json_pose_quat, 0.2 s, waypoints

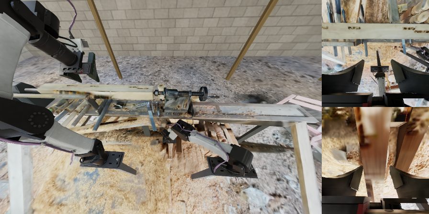R 288 -47 -452, 42 -1 -91, -1 -100 1, 87. L 279 378 323, 50 0 -86, 2 -100 2, 87. Camera -91 1 564, 65 5 -76, 6 -100 -2
{"right": {"position": [0.288, -0.047, -0.452], "rotation": [0.005, 0.977, -0.002, 0.213], "gripper": 0.087}, "left": {"position": [0.279, 0.378, 0.323], "rotation": [0.006, 0.965, 0.014, 0.260], "gripper": 0.087}}

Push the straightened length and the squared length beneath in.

{"right": {"position": [0.281, -0.049, -0.422], "rotation": [0.003, 0.979, 0.002, 0.205]}}
